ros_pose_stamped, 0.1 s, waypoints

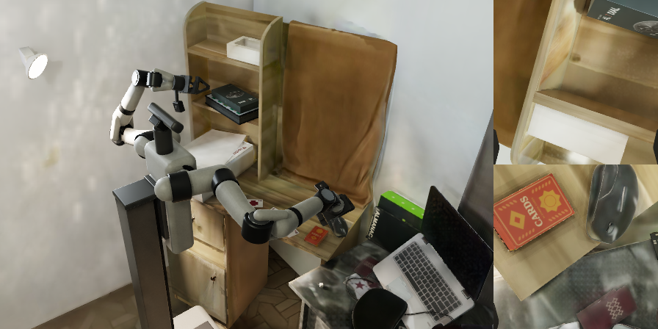R 481 -343 184, 35 36 -86, 93 -20 29, 89. L 276 243 543, 92 -1 -39, -11 95 -29, 89. Camera -560 -1251 1335, 48 67 -56, 82 -58 0
right_pose: {position: {x: 0.4805, y: -0.3431, z: 0.1840}, orientation: {x: -0.730, y: -0.632, z: -0.259, w: 0.022}}
right_gripper: {position: 0.0891}
left_pose: {position: {x: 0.2761, y: 0.2428, z: 0.5429}, orientation: {x: -0.129, y: 0.823, z: -0.090, w: 0.547}}
left_gripper: {position: 0.0893}

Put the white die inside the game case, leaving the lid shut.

right_pose: {position: {x: 0.4319, y: -0.3944, z: 0.1040}, orientation: {x: -0.814, y: -0.557, z: -0.162, w: 0.040}}
